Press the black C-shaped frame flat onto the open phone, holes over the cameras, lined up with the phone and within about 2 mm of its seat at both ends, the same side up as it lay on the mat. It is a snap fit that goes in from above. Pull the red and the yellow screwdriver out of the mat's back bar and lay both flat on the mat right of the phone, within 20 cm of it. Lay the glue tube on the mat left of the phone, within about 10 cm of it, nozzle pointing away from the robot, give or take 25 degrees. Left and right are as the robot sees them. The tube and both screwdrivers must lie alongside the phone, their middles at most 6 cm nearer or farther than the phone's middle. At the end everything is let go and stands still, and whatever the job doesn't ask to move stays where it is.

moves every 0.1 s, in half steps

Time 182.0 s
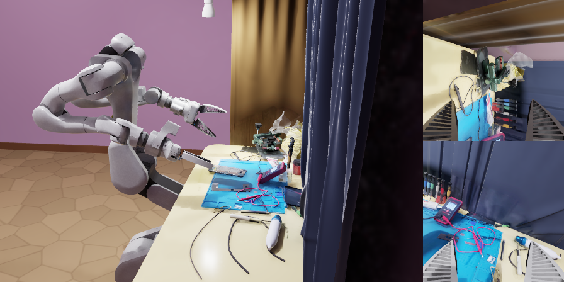C520 R497662630593535492504468405119e345626680 L510663755592538489538408495119e345623761

R507504508493488509460
R513508513485476516460
R520502513481470518460e524596387
R523500516481470518460e540598369
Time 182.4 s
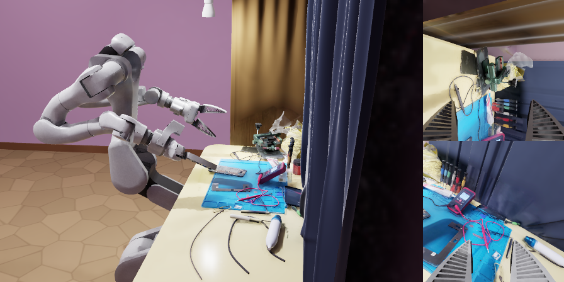C520 R498665632589545502521463410066e347637669 L510663755592538489538408495119e345623761

R525498517479470517468
R523498516481470515491
R523498513479470517500
R524502511479470517500
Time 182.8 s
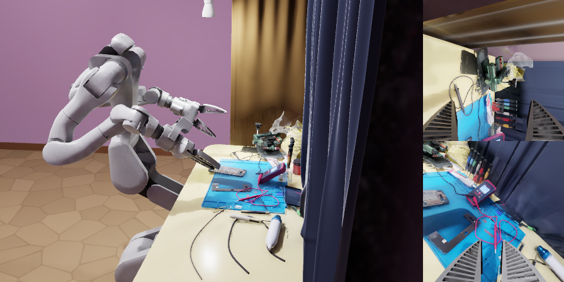C520 R501667636580558514545457422032e361653642 L510663755592538489538408495119e345623761

R524500508479470517500
R522500507479470517500e607486332
R524500506478470516500e604462340
R519504505477470517500
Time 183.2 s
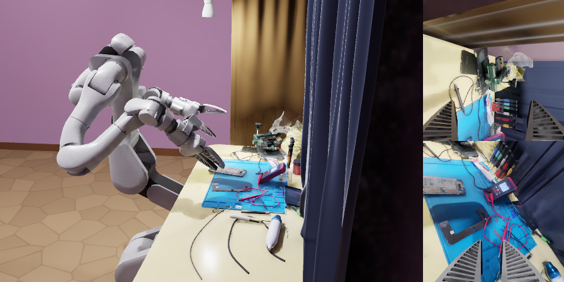C520 R504669640566572523569455443032e384651608 L510663755592538489538408495119e345623761

R518504506478470516500
R518502509478468516500
R518502509478468516500e591420411
R520500503479468514500
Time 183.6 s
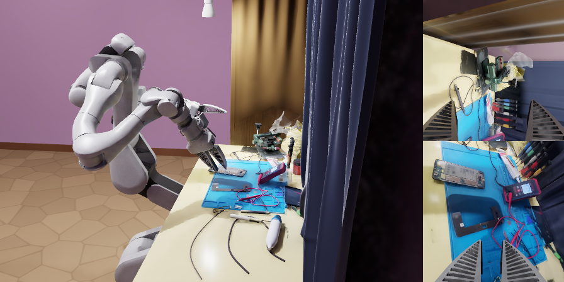C520 R506671643551582526584459464032e401640591 L510663755592538489538408495119e345623761

R522498502479468511500
R520496503479468511500
R522492502479468511500e584410456
R527488501480468510500e585408465
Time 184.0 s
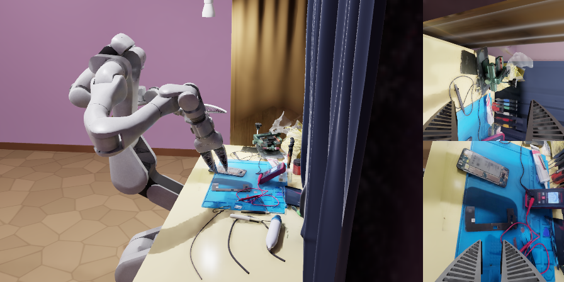C520 R506675646531592525595469494032e418624582 L510663755592538489538408495119e345623761

R535480497478470506500
R540470498479470504500
R540468503482466504500e582416492
R539468505482464504500e582408498
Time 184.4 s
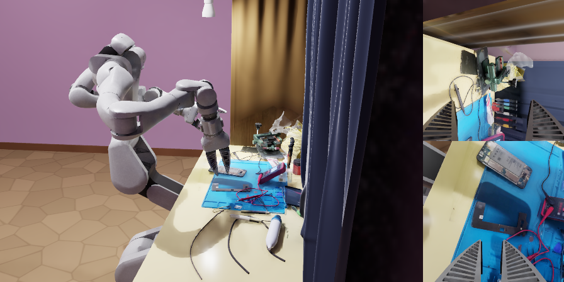C520 R507678648518597519596479517032e432610579 L510663755592538489538408495119e345623761

R542468505480460503500e582402505
R544470509479458504500e584400512
R543472510480456503500e581406520
R544472511482456501500e574416525
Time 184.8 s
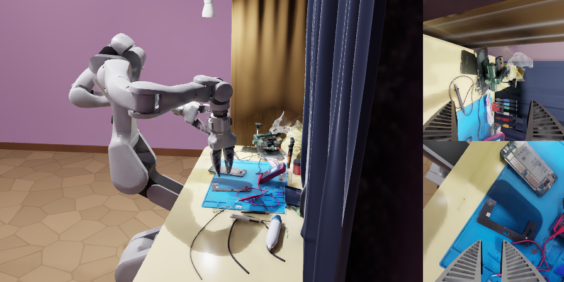C520 R510678649506599510589490544032e446596581 L510663755592538489538408495119e345623761

R540476513486458499500
R525494517489460501500
R512508514491460505500
R510512510492460504500
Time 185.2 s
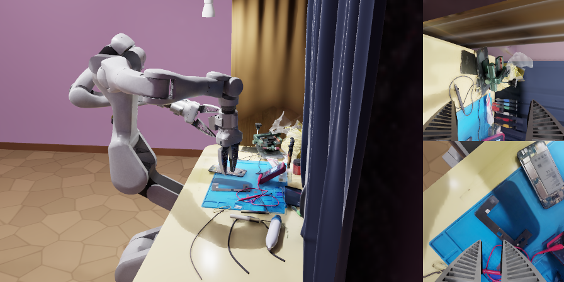C520 R514678651502600504573496568032e455588586 L510663755592538489538408495119e345623761

R508516509493460502500
R505524506494458501500e522480517
R502528504497458500500e517478513
R511520506500458497500
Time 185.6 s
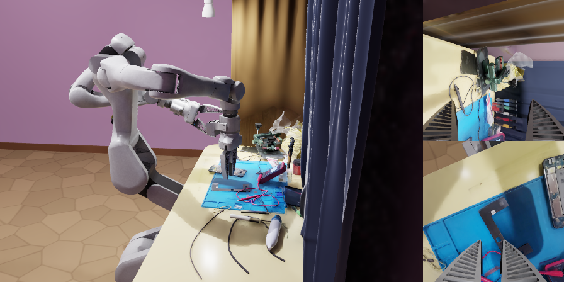C520 R515684653500600501551499586032e459586589 L510663755592538489538408495119e345623761

R506522505500458500500
R499528504499458502500
R496534505500460500500e516484515
R496532505500464500500e516478515
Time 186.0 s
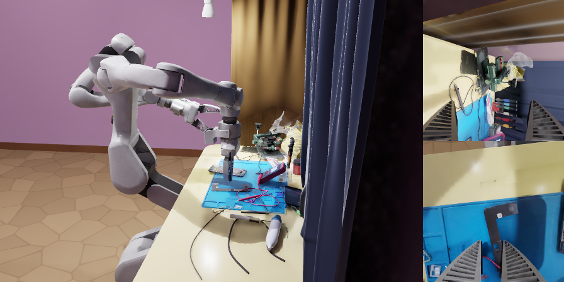C520 R514690654500600501524499597032e462585592 L510663755592538489538408495119e345623761

R509510505500476497500
R505510504500484500500
R500516500500486500500
R497518500500488500500e510482510
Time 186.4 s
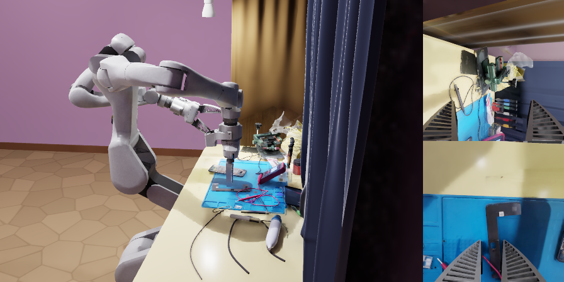C520 R516692654501600501513499599032e464584593 L510663755592538489538408495119e345623761

R497516500499490502500e511476511
R509502502498490499500
R504506501500492500500
R500512500500492500500
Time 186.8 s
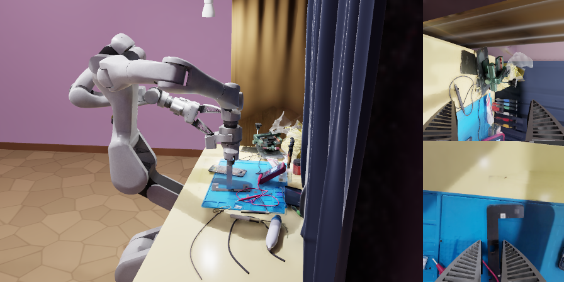C520 R516694655500600501507499600032e465581595 L510663755592538489538408495119e345623761

R498512499500494500500
R497506500
Re502490504
Re502490504
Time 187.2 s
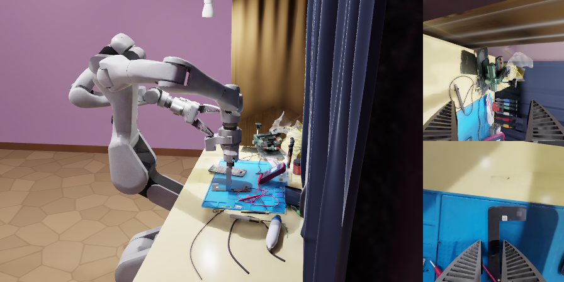C520 R515696654500600501505499600032e466581595 L510663755592538489538408495119e345623761

R504498501
hold
hold
hold
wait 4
